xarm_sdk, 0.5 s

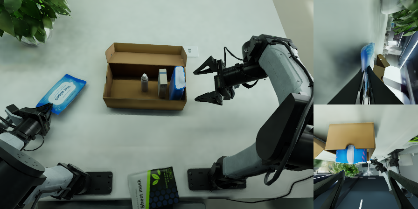R 284 -159 163, 5 79 -61, -100 7 2, 97. L 259 361 50, 86 -23 -46, 44 -11 89, 7. Camera -1 14 699, 38 -6 -92, -3 -100 5
right.set_servo_cartesian([283.8, -159.1, 162.8, 178.1, 52.2, -95.8])
right.set_gripper_position(839)
left.set_servo_cartesian([258.6, 361.1, 49.6, 117.2, 0.4, 75.3])
left.set_gripper_position(63)

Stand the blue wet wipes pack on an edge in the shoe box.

right.set_servo_cartesian([212.1, -143.4, 158.1, 178.8, 51.2, -94.3])
right.set_gripper_position(850)
left.set_servo_cartesian([269.3, 351.7, 112.7, 120.3, -8.7, 66.1])
left.set_gripper_position(0)
